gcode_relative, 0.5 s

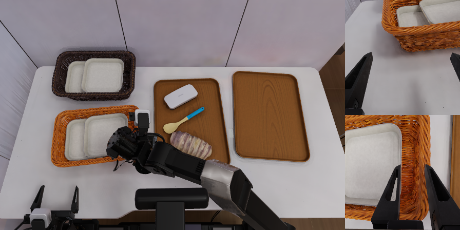R 298 112 131, 70 26 -66, 11 -96 -27, 26. L 126 332 92, 99 1 -12, 0 -100 -6, 94. Camera -1 3 860, 44 -1 -90, -1 -100 1

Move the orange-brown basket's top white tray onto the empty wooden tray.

T1 G91 G1 X0.9 Y9.6 Z-7.4 A-0.5 B1.1 C0.6 S25.7
